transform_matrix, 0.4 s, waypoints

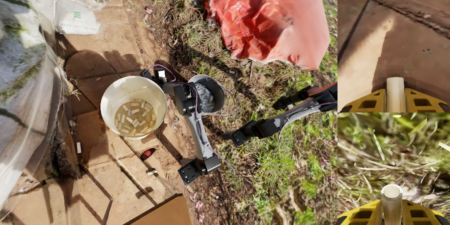R 7 -633 166, -4 0 -100, -24 97 0, 15. L 607 181 75, 64 42 -64, 48 -87 -8, 15. Camera 218 422 930, 13 -33 -93, -48 -85 24
right matrix: -0.971 -0.236 -0.037 0.007 -0.236 0.972 -0.004 -0.633 0.037 0.005 -0.999 0.166; gripper: 0.015
left matrix: 0.594 0.481 0.644 0.607 0.255 -0.873 0.417 0.181 0.763 -0.084 -0.641 0.075; gripper: 0.015

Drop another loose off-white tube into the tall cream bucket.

right matrix: -0.830 -0.555 -0.052 0.049 -0.557 0.830 0.035 -0.599 0.024 0.058 -0.998 0.236; gripper: 0.000
left matrix: 0.670 0.454 0.587 0.575 0.252 -0.883 0.395 0.165 0.698 -0.117 -0.707 0.115; gripper: 0.000
